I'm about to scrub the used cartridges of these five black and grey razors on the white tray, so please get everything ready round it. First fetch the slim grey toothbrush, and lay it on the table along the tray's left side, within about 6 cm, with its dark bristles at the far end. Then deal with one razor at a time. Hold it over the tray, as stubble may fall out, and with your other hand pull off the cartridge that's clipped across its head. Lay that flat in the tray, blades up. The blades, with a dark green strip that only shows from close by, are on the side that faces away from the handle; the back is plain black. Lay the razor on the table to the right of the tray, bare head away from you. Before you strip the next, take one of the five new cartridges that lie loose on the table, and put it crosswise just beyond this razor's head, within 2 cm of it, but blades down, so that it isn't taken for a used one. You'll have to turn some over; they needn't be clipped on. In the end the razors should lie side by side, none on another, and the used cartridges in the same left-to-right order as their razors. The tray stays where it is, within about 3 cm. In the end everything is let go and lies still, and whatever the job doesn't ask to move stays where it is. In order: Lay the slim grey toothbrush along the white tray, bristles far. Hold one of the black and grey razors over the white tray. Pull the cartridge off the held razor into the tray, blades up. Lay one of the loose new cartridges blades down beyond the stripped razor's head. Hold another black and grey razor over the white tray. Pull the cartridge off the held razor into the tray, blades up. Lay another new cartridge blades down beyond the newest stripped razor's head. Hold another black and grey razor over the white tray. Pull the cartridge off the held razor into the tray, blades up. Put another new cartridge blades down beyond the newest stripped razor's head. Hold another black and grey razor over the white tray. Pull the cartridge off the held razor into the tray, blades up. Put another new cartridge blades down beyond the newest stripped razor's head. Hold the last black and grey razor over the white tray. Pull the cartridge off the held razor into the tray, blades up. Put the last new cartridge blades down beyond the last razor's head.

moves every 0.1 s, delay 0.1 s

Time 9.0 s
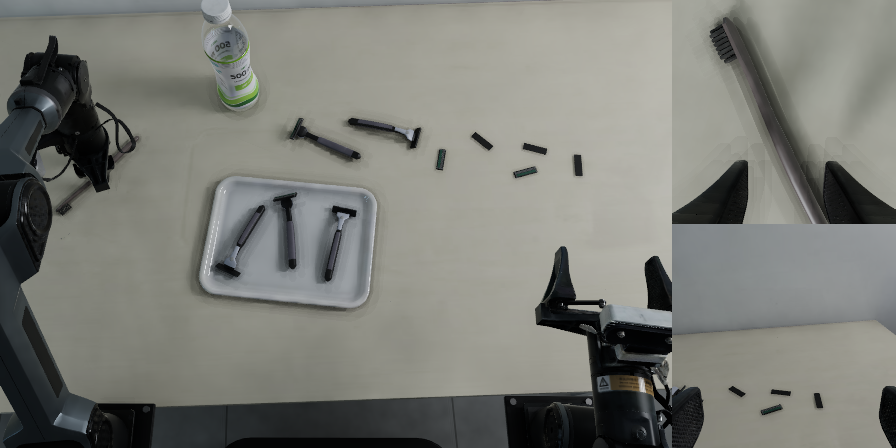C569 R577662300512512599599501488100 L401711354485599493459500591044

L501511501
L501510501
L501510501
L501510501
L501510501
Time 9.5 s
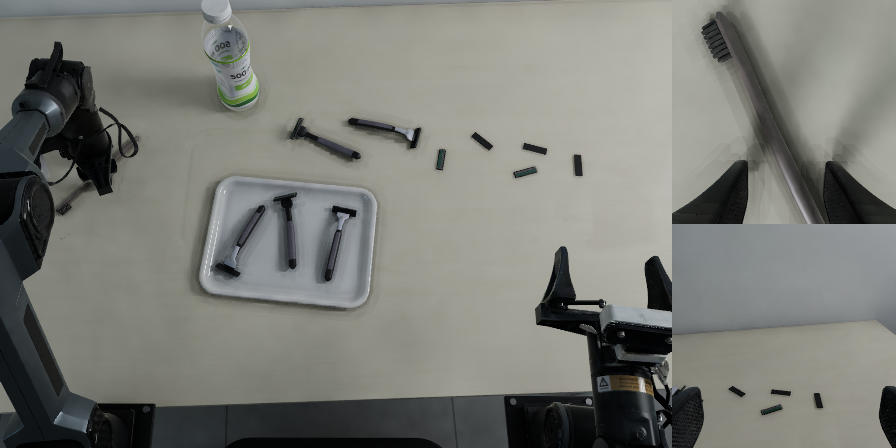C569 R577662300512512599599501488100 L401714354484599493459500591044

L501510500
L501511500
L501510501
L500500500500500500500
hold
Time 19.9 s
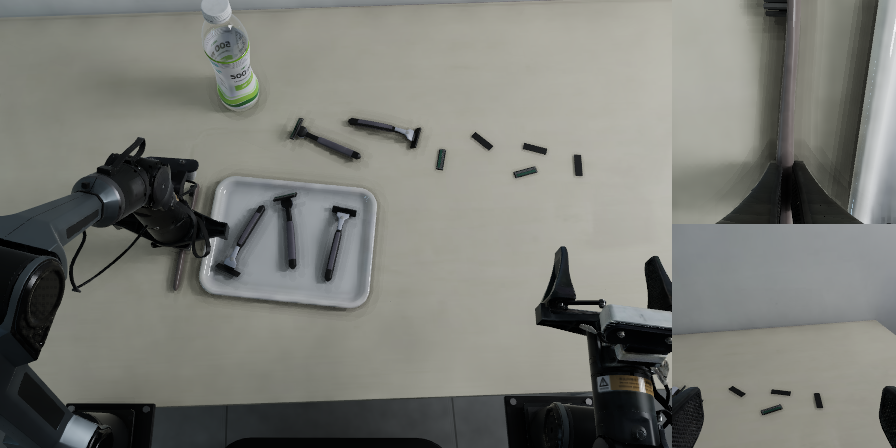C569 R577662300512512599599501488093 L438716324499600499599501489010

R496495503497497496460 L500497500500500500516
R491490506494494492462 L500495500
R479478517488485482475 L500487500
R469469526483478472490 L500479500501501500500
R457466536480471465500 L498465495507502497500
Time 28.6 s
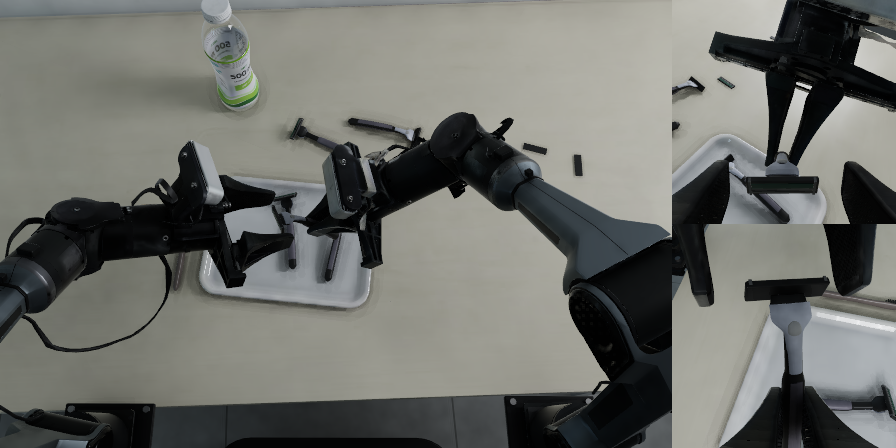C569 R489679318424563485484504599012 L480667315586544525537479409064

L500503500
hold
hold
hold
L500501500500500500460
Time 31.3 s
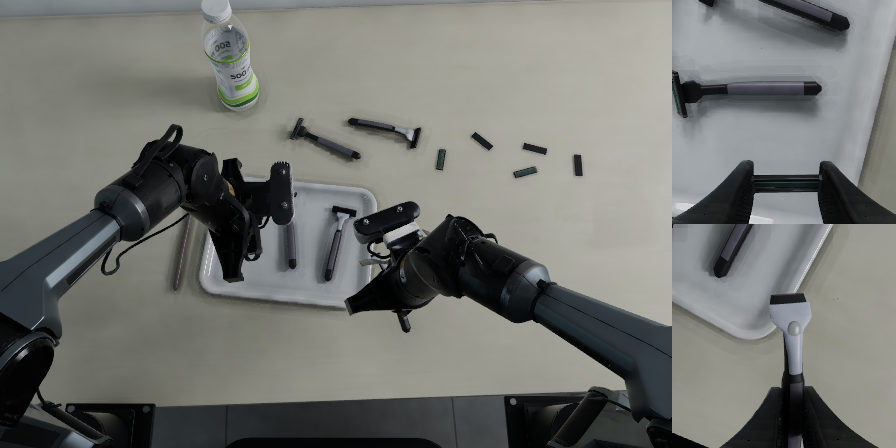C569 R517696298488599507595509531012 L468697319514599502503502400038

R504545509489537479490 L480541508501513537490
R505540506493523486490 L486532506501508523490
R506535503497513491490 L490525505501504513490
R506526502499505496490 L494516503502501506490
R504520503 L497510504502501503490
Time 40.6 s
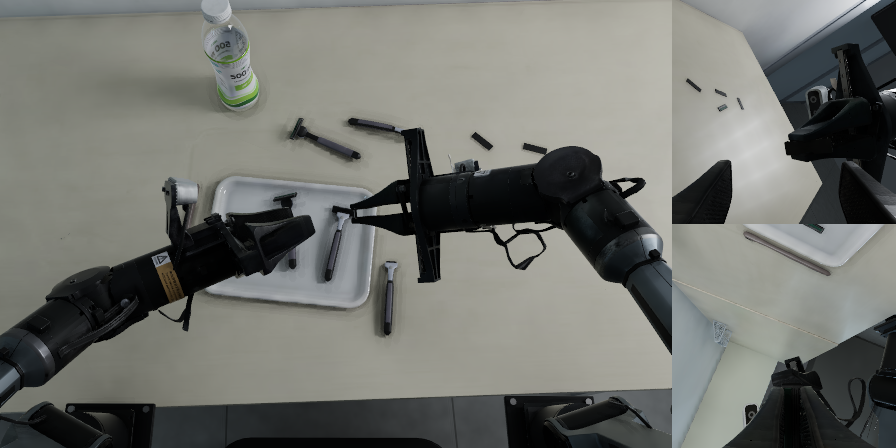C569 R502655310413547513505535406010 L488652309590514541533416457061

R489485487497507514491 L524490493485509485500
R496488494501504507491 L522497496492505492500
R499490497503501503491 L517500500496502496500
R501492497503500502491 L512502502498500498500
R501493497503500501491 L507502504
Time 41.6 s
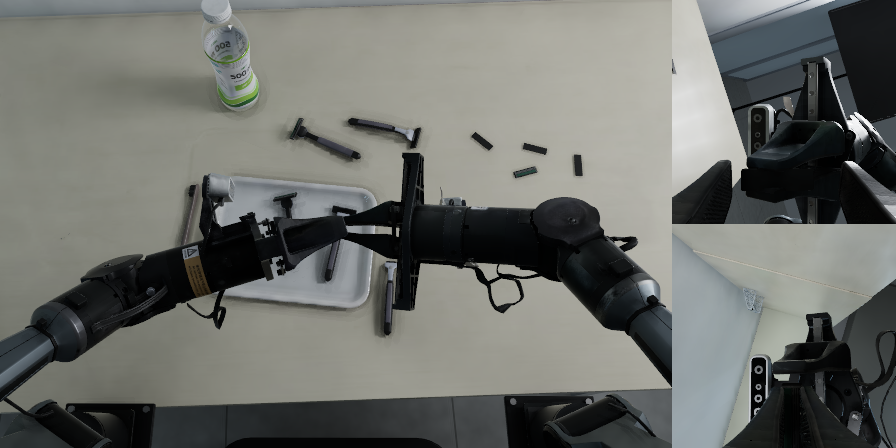C569 R498651305408533519491529405010 L498648305595504530513405470061

L500504503
L500503502
L500502501
hold
hold
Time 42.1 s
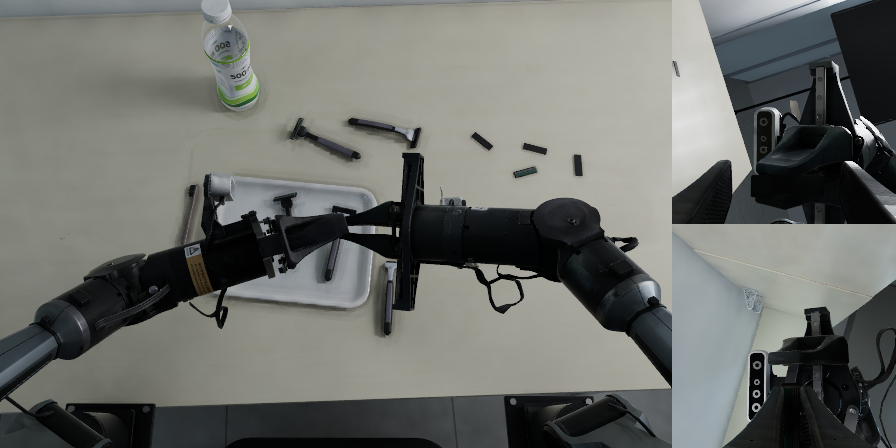C569 R498651305408533520490530405010 L498649306595504531514405471061

hold
L500500500500500500460
L500500500500500500460
L500500500500500500460
L500501500500500500464
L500501500500500500464
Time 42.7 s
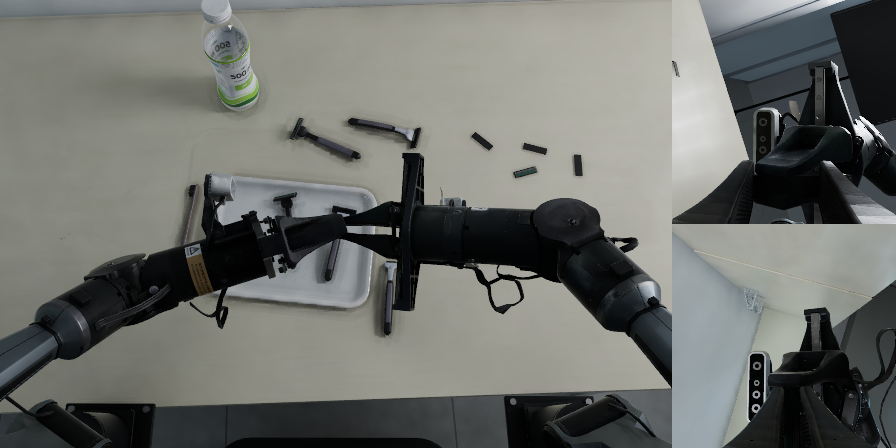C569 R498651305408533520490530405010 L498649306595504531514405470038

L499501500500500500464
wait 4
R500500500500500500515
R500500500500500500515
R500500500500499500512
hold
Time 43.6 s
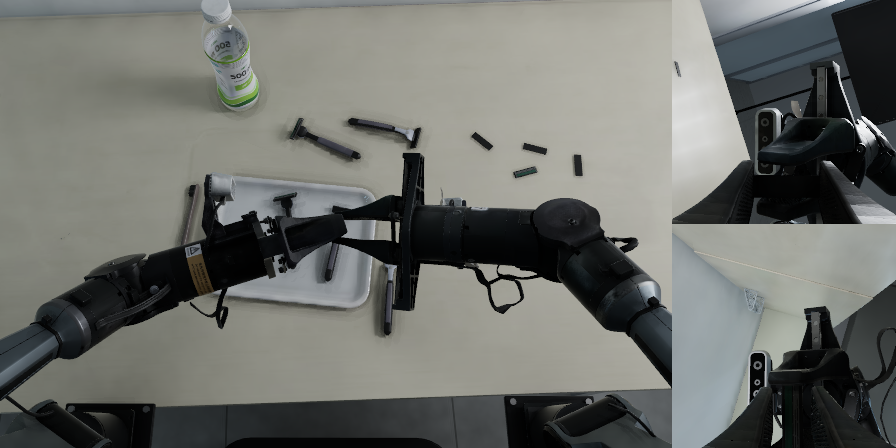C569 R498652305408533520490529405023 L498650306595505531514406470038

hold
L501498499
L501498499
R503501500
R506501500
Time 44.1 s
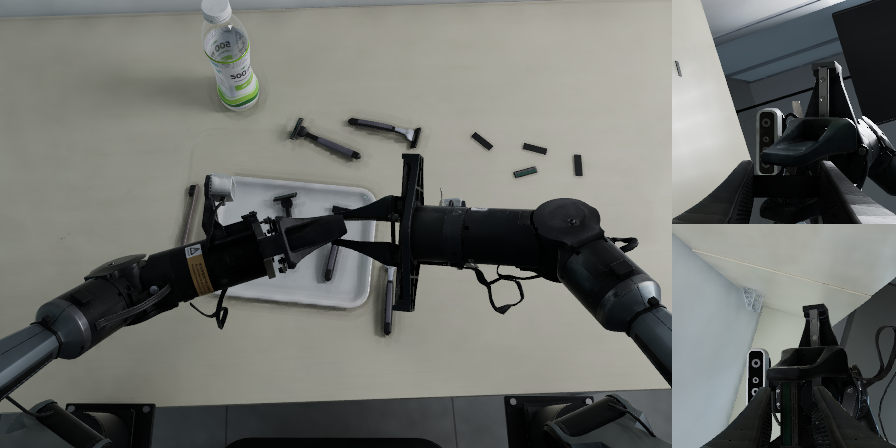C569 R498651305408533519491529405024 L498650306595505531514406470038

R515505503500500498500 L504503501501498505490
R524509506500500496500 L508508503502496510490
R536517515500500489500 L516521507504491523490
R544523521500499484500 L522529512507488533490
R551531531500499477500 L526541515506487544490
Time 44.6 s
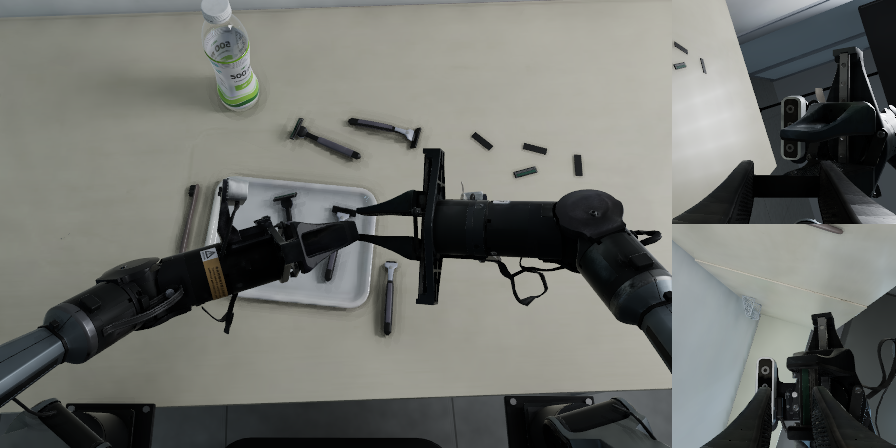C569 R506654308410538519493530405024 L502655306592518534529409470038

R554536537499498473500 L526551517504486551490
R556540539499498471500 L526567517498487558490
R557542539499499471500 L524578517494487562490
R556545538499499472500 L520582511487489561490
R556546539499499473500 L516580507484490557490
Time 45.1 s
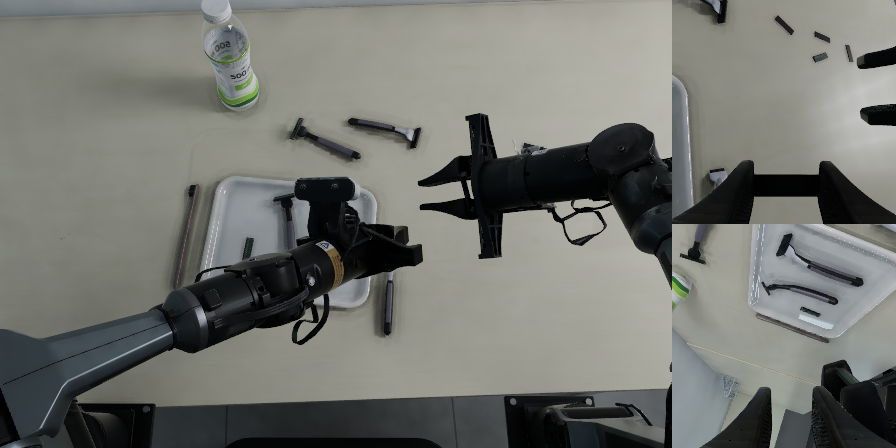C569 R527667322428568516508530405024 L516678313551572547586454477038

R553545537499500474500 L509561504486492543490
R550542536500501476500 L504544501489495530490
R539532529501501481500 L499521500494497517490
R530524522502501486500 L498506499498499508490
R518514514502502492500 L497499499500499504490
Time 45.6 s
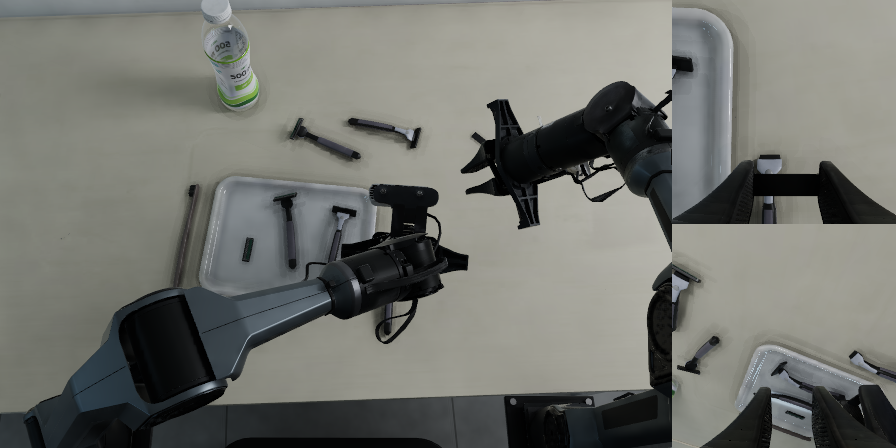C569 R545683334452587512520524405024 L520701315507593537599497489038

R511507509501502496500 L498497499
R507503507501502498500 L498497500
R506502506 L498497500
R506502505 L498498500
R505503505
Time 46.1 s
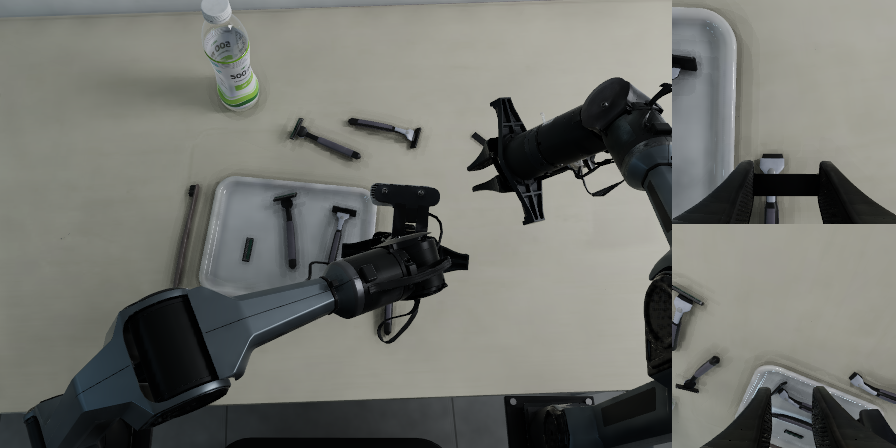C569 R547685335455589512521523405024 L520700315505593537599499489038

R504502504
R503501503
R502500502
hold
hold
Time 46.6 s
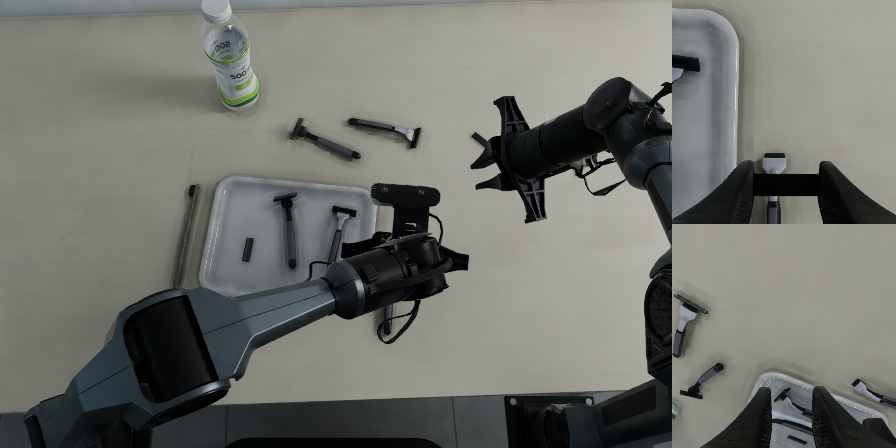C569 R548685336457589513520524405024 L520700315504593537599500489038

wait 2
L500503501
L500505502
L501512504
L501518507
L502524509
L502528511
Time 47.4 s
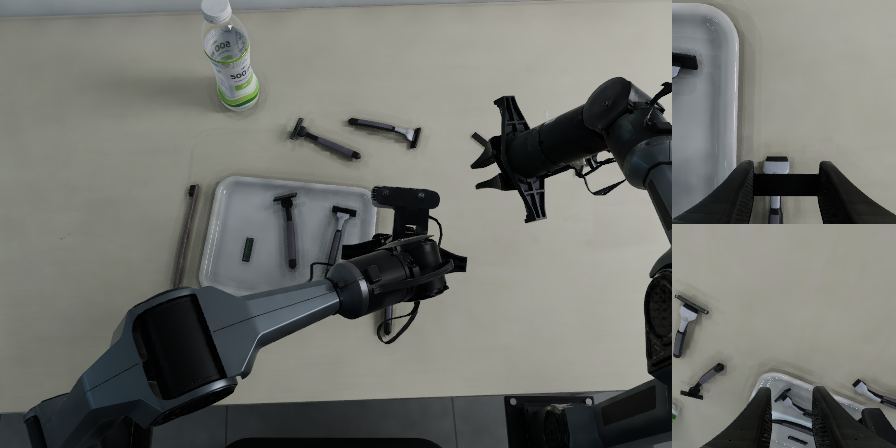C569 R548685336457589513520524405024 L520704315503593537599501489038

L501528512
L500527512
L499520510
L499515508499499498490
L499508505
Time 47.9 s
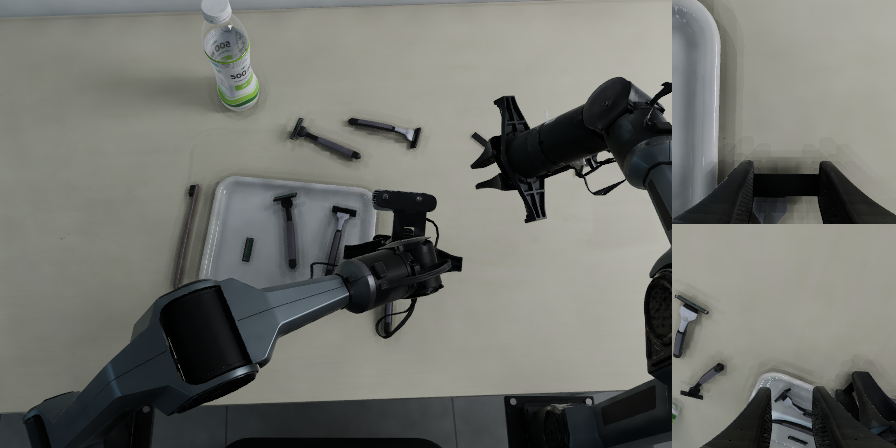C569 R548685336457589513520524405024 L520713318503593537599501489038

L499505503
L499503502
L499503501
L499503501
L499503501
L499502501
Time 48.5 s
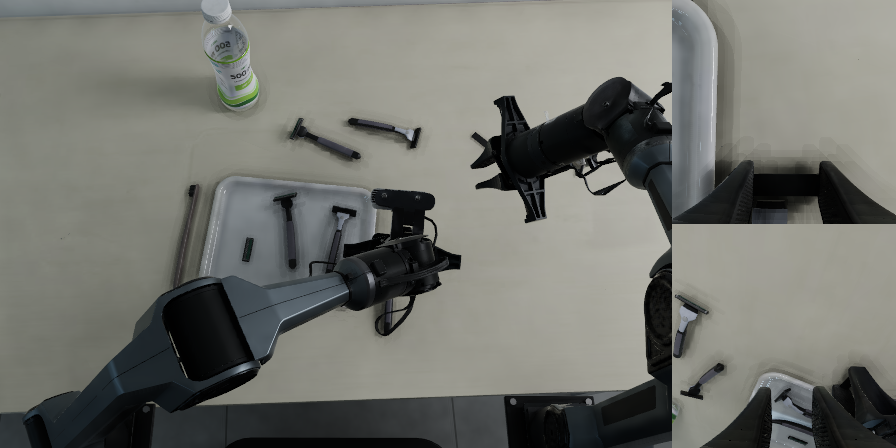C569 R548685336457589513520524405024 L520714319504593537599500489038

hold
hold
hold
hold
hold
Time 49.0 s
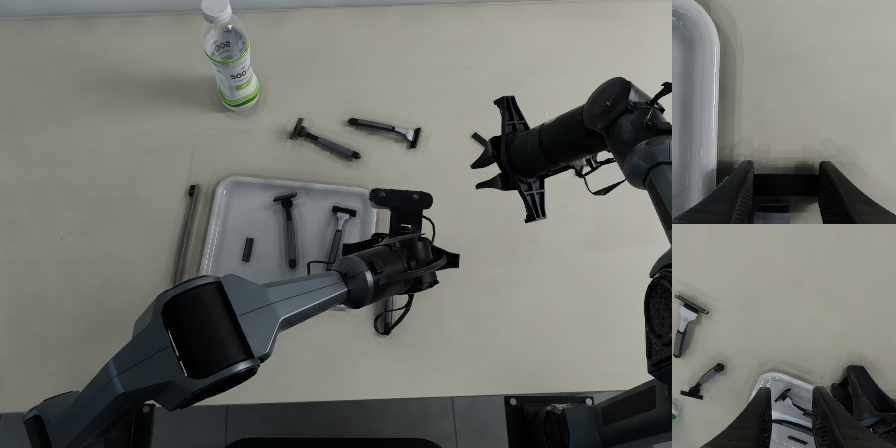C569 R548685336457589513520524405024 L520715320504593537599500489038

hold
L500500500500500500514
L500499500500500500509
L500498500500500500507
L500496500
L499489500
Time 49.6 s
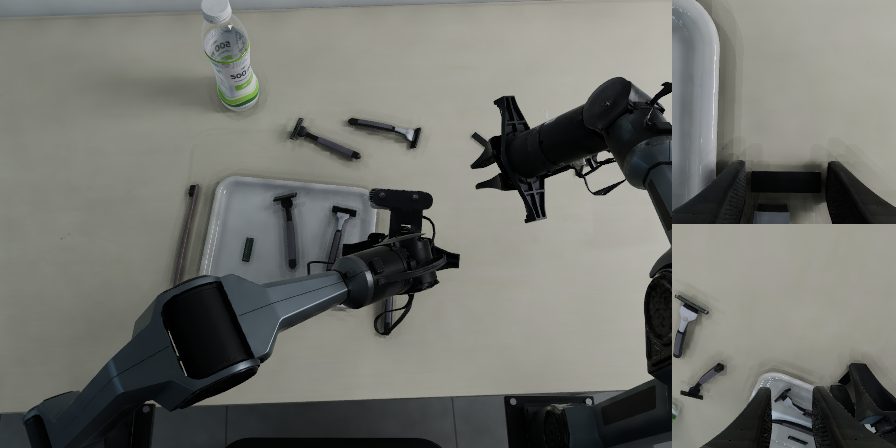C569 R548685336457589513520524405024 L520715319504593536599500490046

L499482500
L490471499499497498500
L481462499497494495500
R495501498501498498500 L464458497494489489500
R491501497502495497500 L449459495491485486500
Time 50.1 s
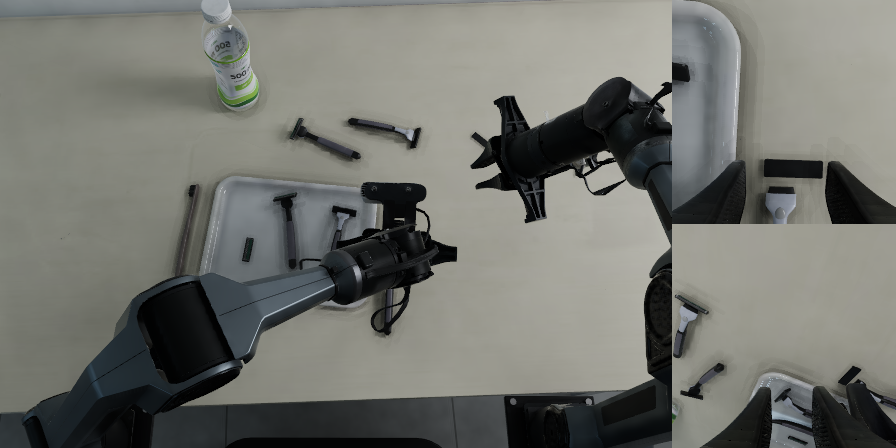C569 R548685336457589513520524405024 L517707319507594534600495494046

R475503493505486492500 L440461493488481482500
R460505489507478487500 L439462493488480479500
R444507484511469482500 L438463493488479477500
R436507482514465479500 L438465492488479477500
R432508483516462477500 L437467492488479477500
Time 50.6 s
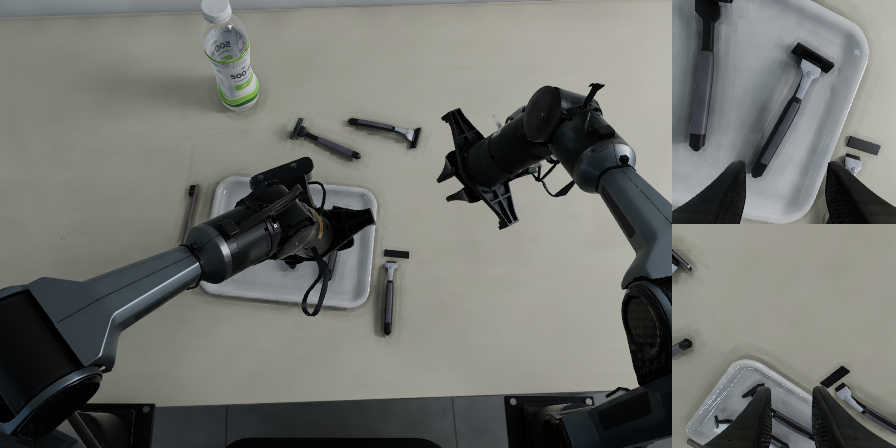C569 R535688333468594510548525416024 L490693317521595521593473526046

R431510484516461477500 L436468491488479477500
R432515485515462476500 L435471490487479477500
R432519484515462476500 L434474487486479477500
R433521484515462477500 L439477486486481478500
R434522484514462477500 L444479486487483479500
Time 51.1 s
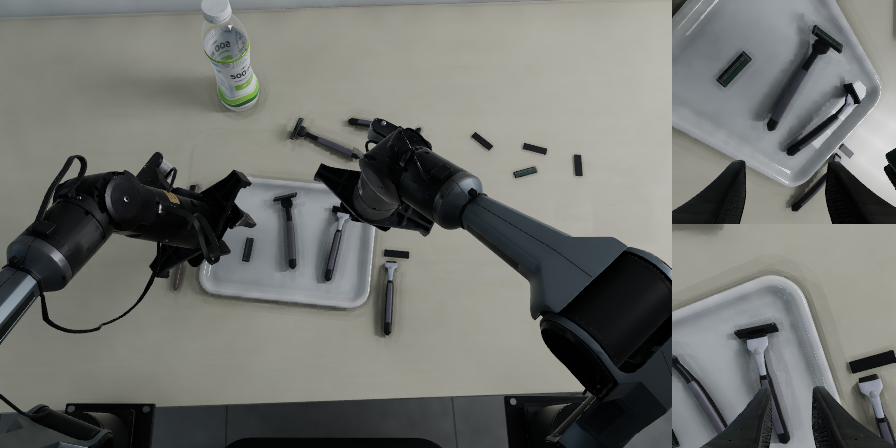C569 R506694326492598518591515461024 L461682315544588517565456562046

R440522484513465478500 L459483488491489484500
R445521485512468479500 L472486490494493488500
R461515489509476483500 L489491492497498493500
R473510492507482487500 L498494494499501496500
R489504496504490492500 L502496495500502498500
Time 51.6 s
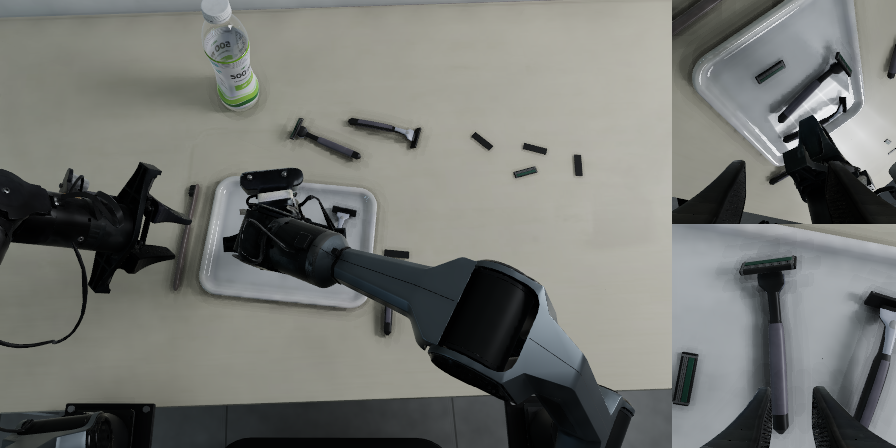C569 R481703321505594533599492507024 L446677313556581516545454577046

R497500498502495496500 L503496495500502498500
R501498499 L503496496
R501498499 L503496496
R502498499 L503497497
R502498499 L501498498
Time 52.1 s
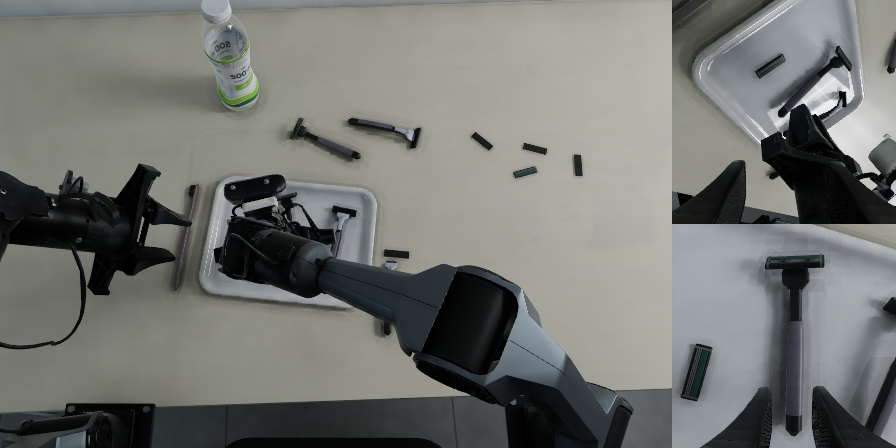C569 R479704320507593535599488512024 L446676312557581515545454576046

R501498499
hold
hold
hold
hold
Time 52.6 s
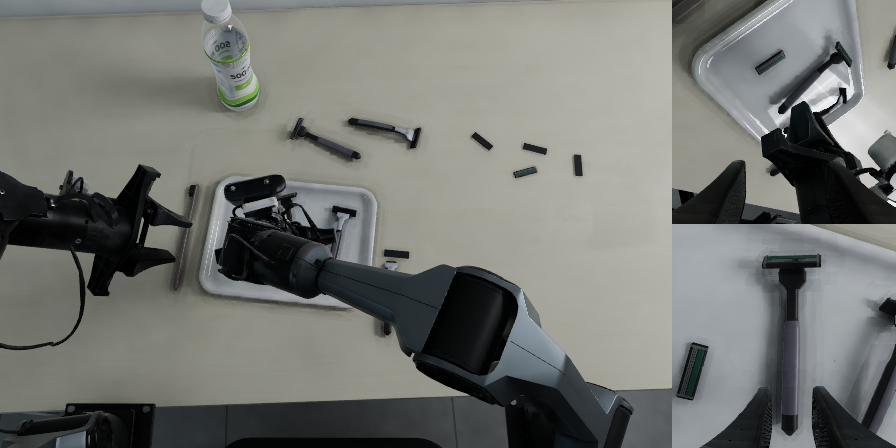C569 R480704320508593536598487513024 L446676312558580515545453576046

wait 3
R500502501
R501504502
R502512503
R502519505
R503525506
R504529507500502500500
R505525507
R504520506
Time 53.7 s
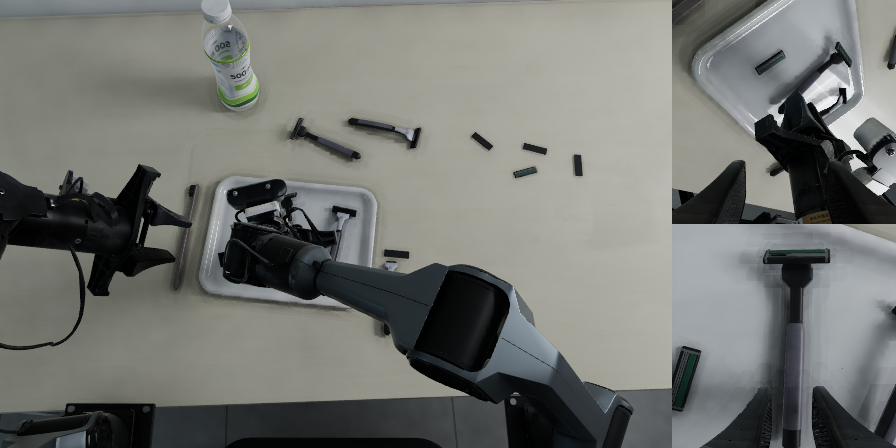C569 R480710321508593536598486514024 L446676312558580515545453576046

R503514504
R503510503
R503508502
R503508502
R503508502
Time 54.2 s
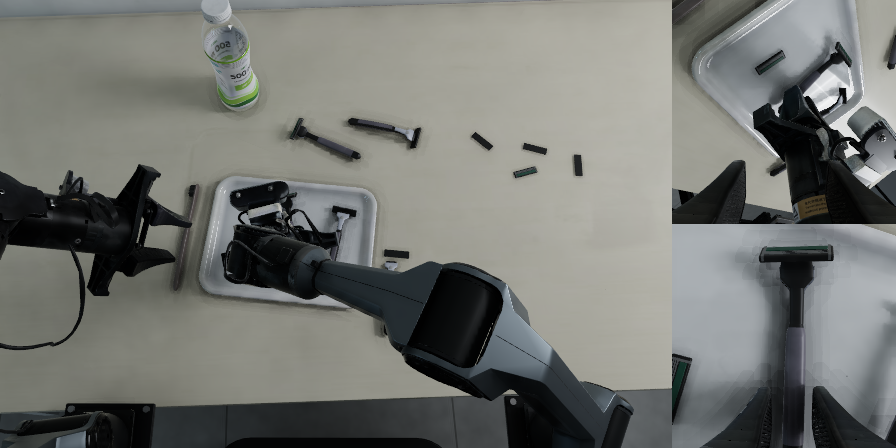C569 R480712322508593537598486513024 L446676312558580515545453576046

R503507502
R503506502
R502504501
R501502500
hold
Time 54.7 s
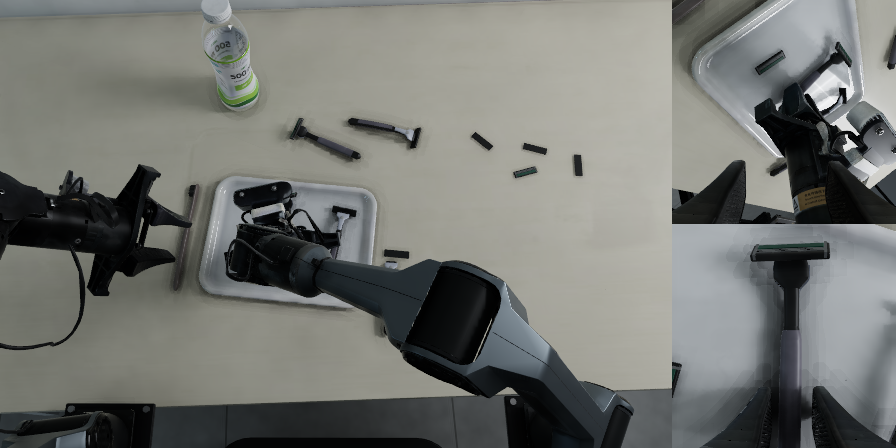C569 R481714322509593536598486512024 L446676312558580515545453576046

hold
hold
R500500500500500500476 L500500500500500500518
R500500500500500500476 L501500500500501500518
R500500500500500500489 L500500500500500500511
R500500500500500500489
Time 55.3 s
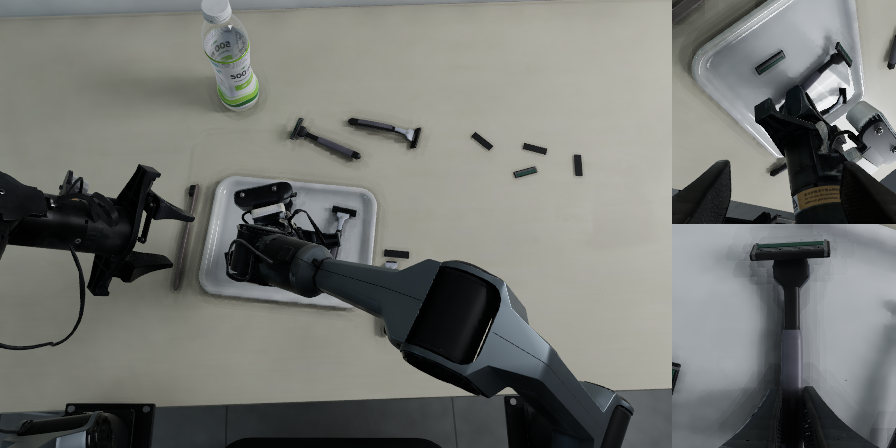C569 R481714322509593536598486512012 L446676312558580515545453576063

R500500500500500500489
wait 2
R499497500
R499494500
R500485498501498500490
R500476497501497500490
R510467490504490500490 L505503505500502500500
R519463482507484500490 L510505510499504500500
R526466478513472499490 L521513523499507500500
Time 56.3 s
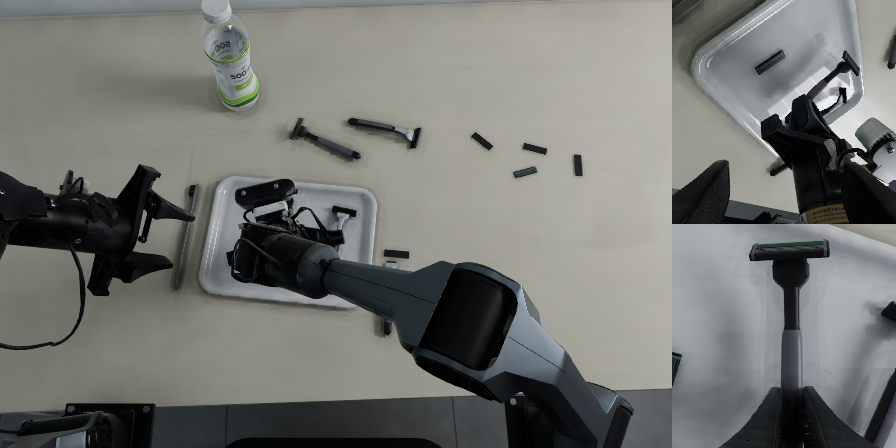C569 R484708321508592538598485516012 L447676312558580514546454576064

R524471478517463500490 L529519535499509500500
R510480488520456501490 L535526542499511500500
R496486499521453501490 L536530544499511500500
R479493512519457502490 L533530536500508500500
R470496518517462502490 L528529527501506500500
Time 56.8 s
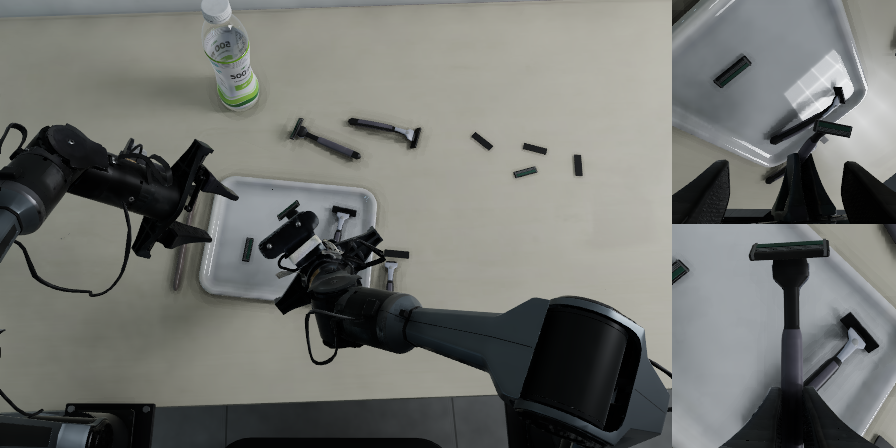C569 R492702316485582556577474559012 L459685324560580502556456570064

R473497518512474502490 L522524516501503500500
R479500514508483501490 L517521510
R489500508504492500490 L512516507
R494498505502497501490 L509512506
R496496504 L505508504
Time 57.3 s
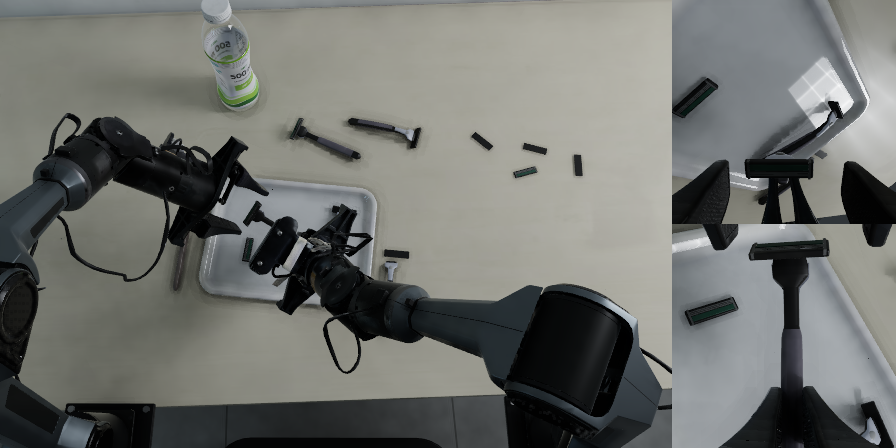C569 R484702321466574557555467576012 L467693328561579499558456568064

R497496503 L503506503
R497496503 L501505502
R498496503 L501505502
R498497503 L501505502
R498497502 L501505502
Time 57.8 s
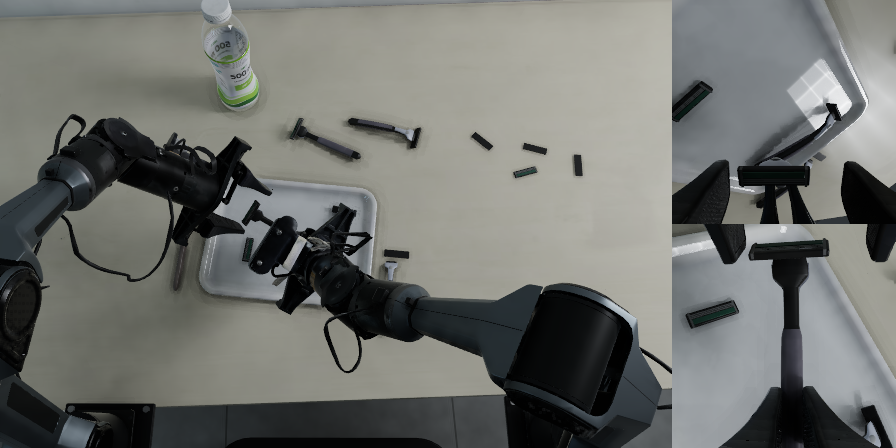C569 R484702321465574557555467577012 L467694329561579500558456568064

R498497502 L501504502
R499499501 L501502501
hold
hold
hold
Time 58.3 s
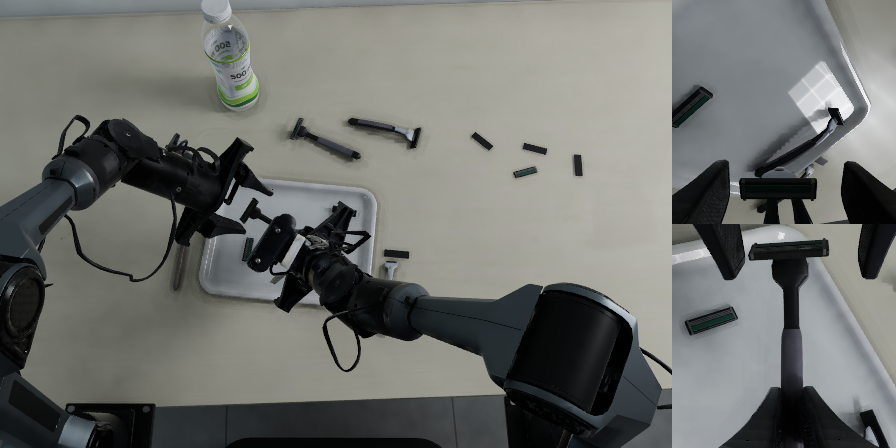C569 R483701321464574558556467576012 L468695329560580500559456568064

L499500500
L498499499
L496499498
L495498498
L494498497
L494498497
L494498497
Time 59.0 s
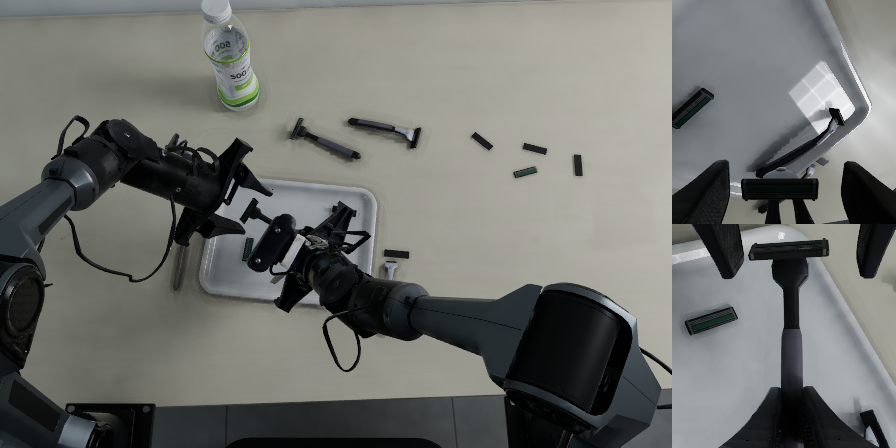C569 R483702321464574558556467576012 L467695329560580500559456568064

L496497497
L497497497
L497497497
L497497497
L498497497
L499498497
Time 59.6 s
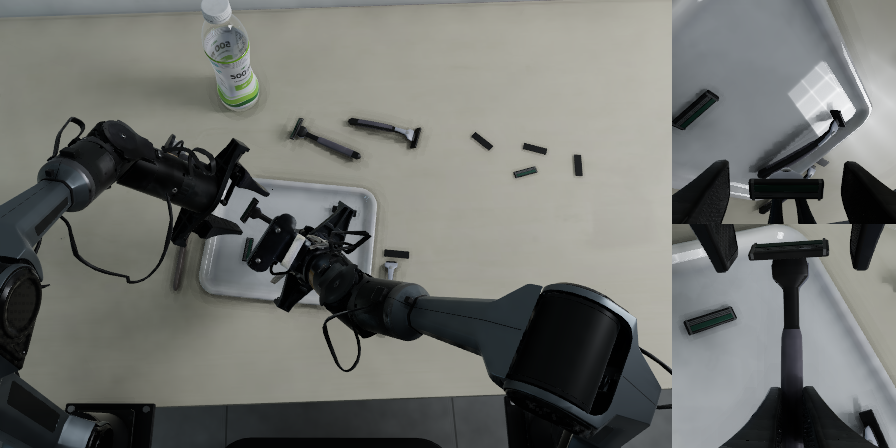C569 R483702321464573558556467576012 L466695329560580501558456568064

L500499497
L499500498
hold
hold
hold
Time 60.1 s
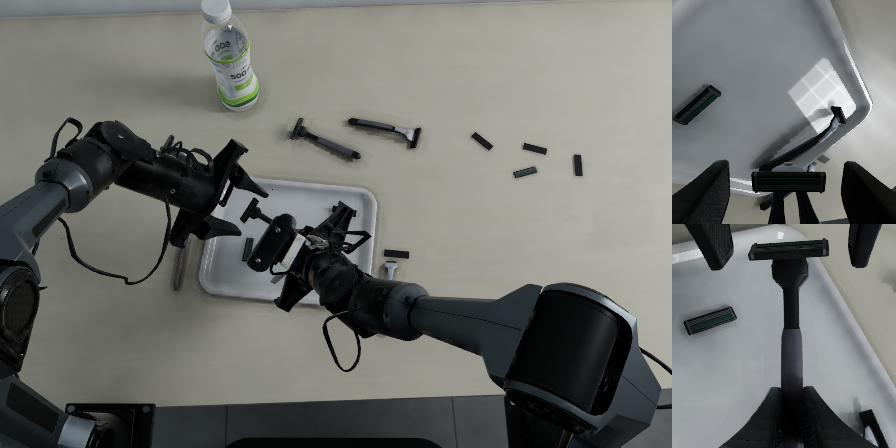C569 R483702321464573558556467576012 L466694328560580500558456568064

hold
L500500500500500501460
L500500500500500501460
L501500500500499501460
L501500501500499500463
L501500501500499500463
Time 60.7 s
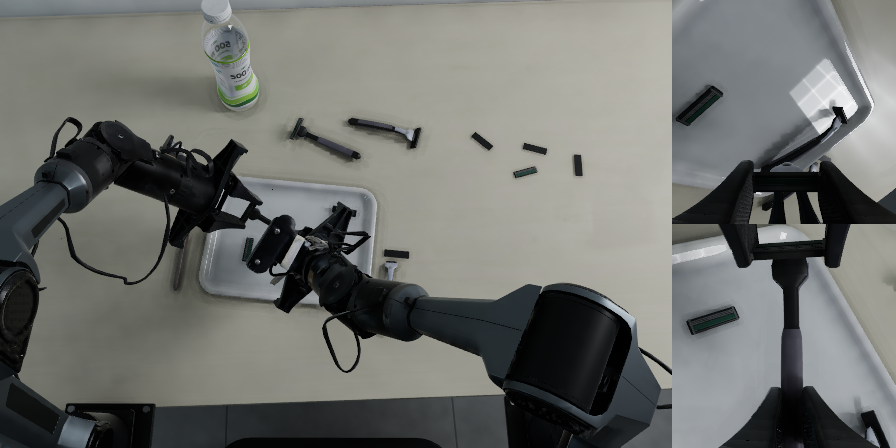C569 R483702321464574558555467577012 L466694328560580500559456568038

L500500501500499500463
L499498501
L497496501
R504499499500502500490 L495494500499498502490
R507499498499504501490 L494491499498497503490
R522500491495513502490 L496496496495489508490
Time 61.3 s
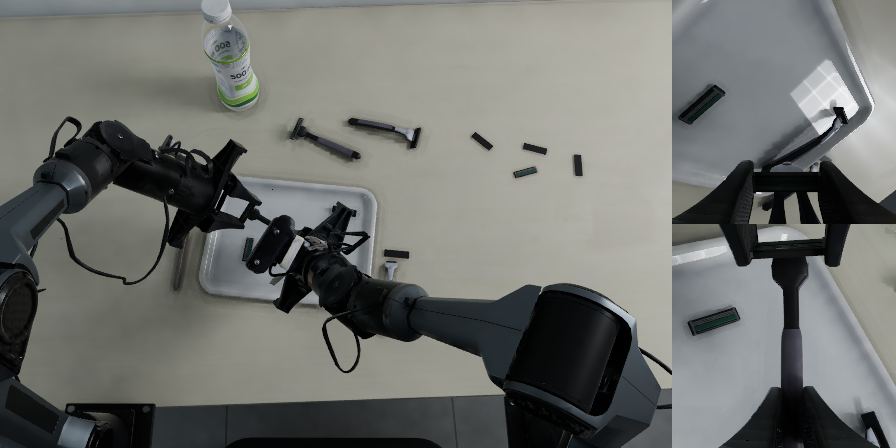C569 R482701321464573558555467577012 L465694328559581500559457568038

R538501486491522503490 L499503494492482512490
R560504478486535504490 L504515492488471518490
R579506477483546505490 L504526493485462522490
R592509476481554504490 L501534496484456525490
R594508476482555504490 L498540494485459527490
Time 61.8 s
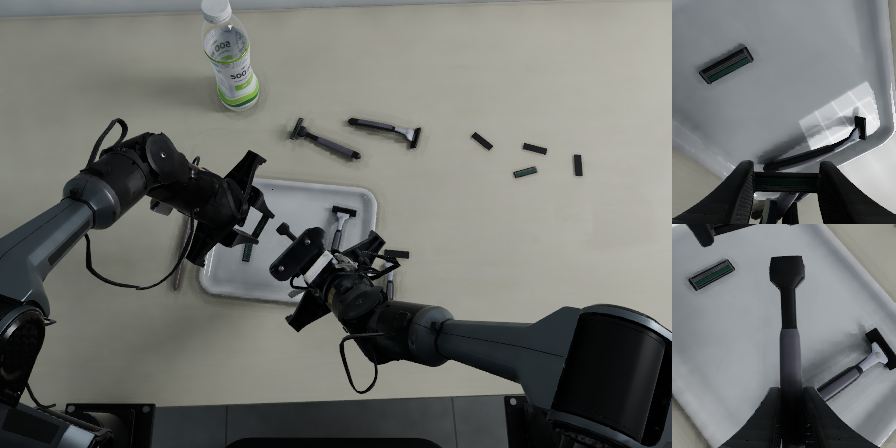C569 R497702311477580555578481560013 L469696322541591501546478586038

R575510467482546507490 L506538492488469522490
R567513465483542509490 L509535494490475517490
R555518470485535508490 L506531499495484510490
R545521475488529506490 L504529502498491506490
R526522484493518504490 L503522504500497502490
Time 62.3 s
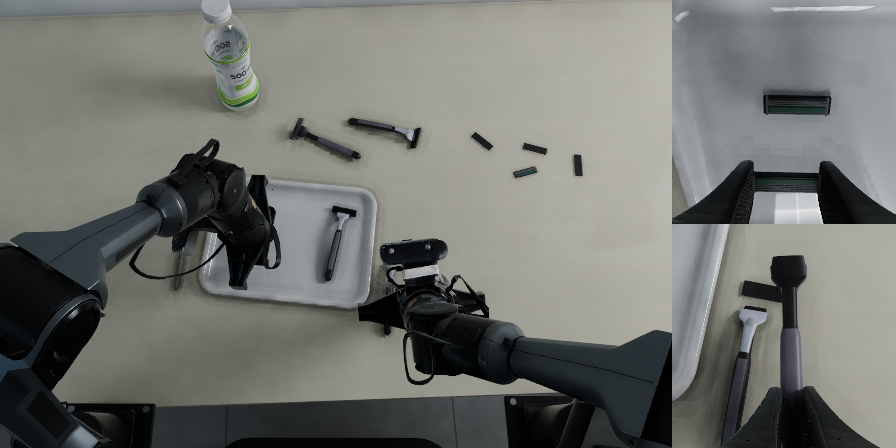C569 R528706300504591542600494503012 L470710318515599497513501599038

R511522491496509504490 L502517504
R500518496498503504490 L501511502
R497515498499499503490 L501508501
R497509499 L500506500
R499506498 L500506499
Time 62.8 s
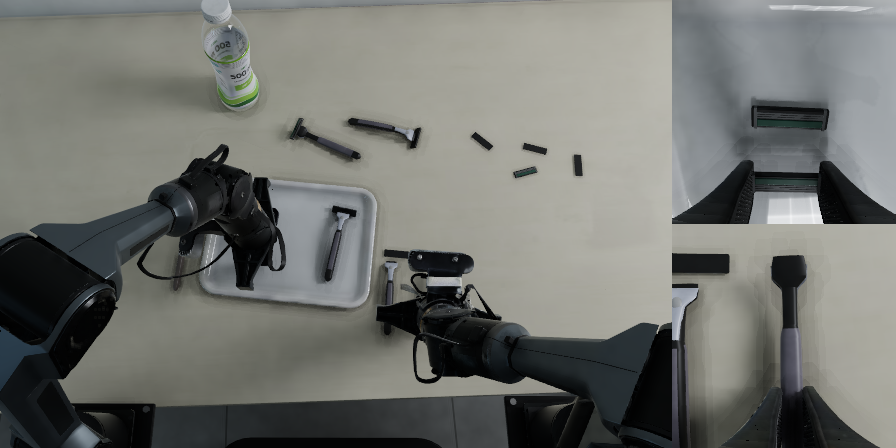C569 R533713297506592538599498490012 L470713319514599498511500599038

R499504498 L500506499
R499504497 L500506499
R499504498 L500505499
R499504498 L500503500
R499503498
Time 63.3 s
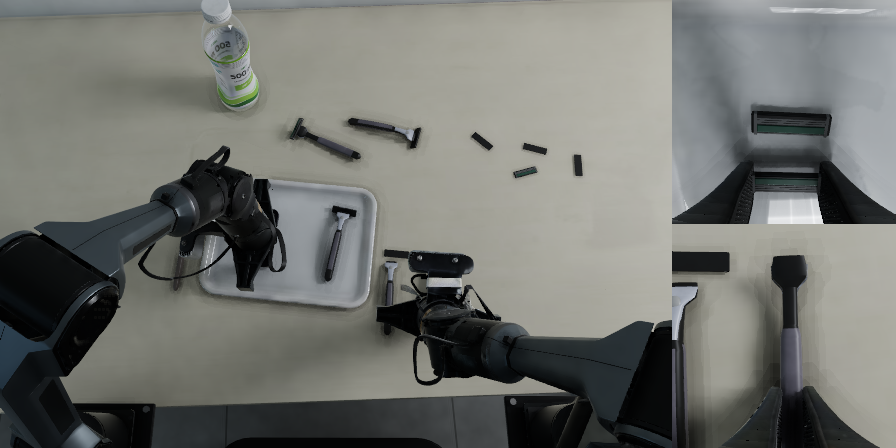C569 R533714297505592538600498490012 L470715319514599498511501599038

R499501498
hold
hold
R500500500500500500517 L501499500500500500514
R500500500500500500517 L501499500500500500511
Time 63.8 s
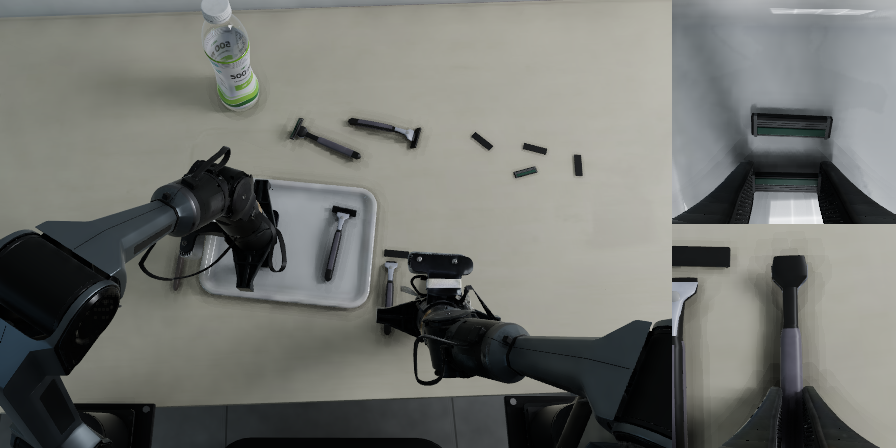C569 R533714296505593537600499491014 L470715319513599498512501599038

R499498499500500500513 L501495500500499500510
R499496500 L500491500
R500489501 L502479500502501497500
R500481502500501500500 L504466501504503493500
R507474513500508501500 L508449500509507484500
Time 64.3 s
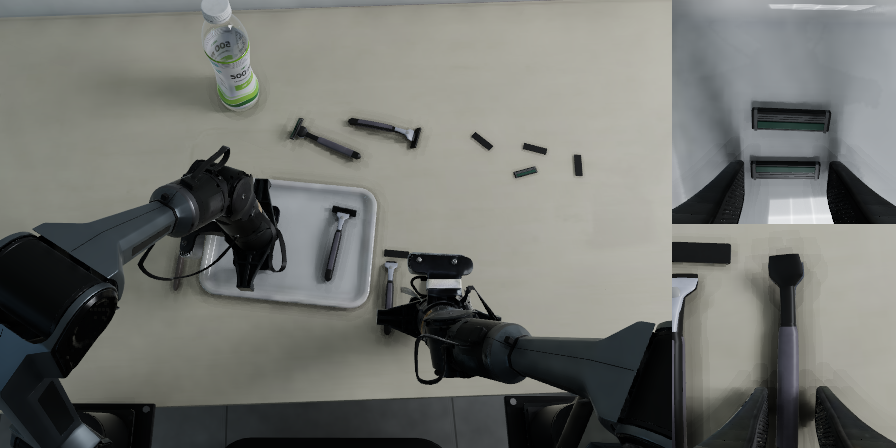C569 R533713296505593537600498492028 L471712319515599499512499599048

R514471523499514502500 L512441498512510476500
R527474539499523503500 L515435497515514468500
R536478549498529503500 L518433497518516462500
R542483557497534504500 L521431498521517459500
R545487560496535504500 L522428497522518457500
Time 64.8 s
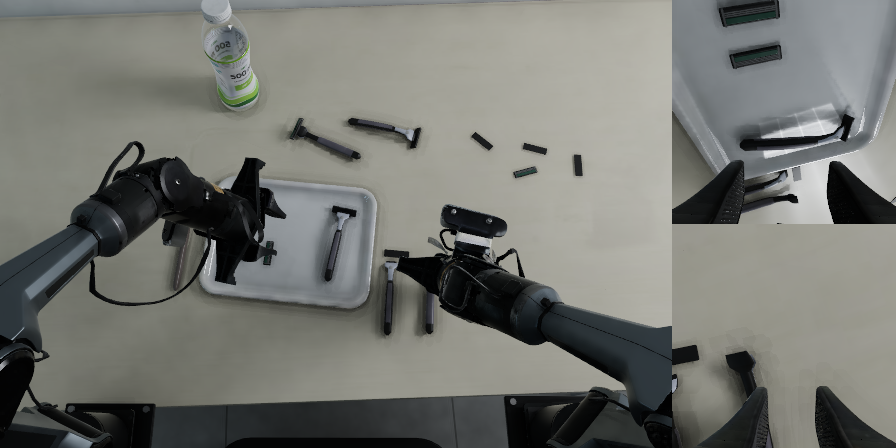C569 R542704309511594533594501465028 L476690319551585510524475594048

R546492560496536504500 L522430496521518458500
R546494560496536504500 L521432495521518459500
R546498560496537504500 L516445495517514468500
R546500560496537505500 L511457496513510476500
R544502555496535505500 L506474497507506486500
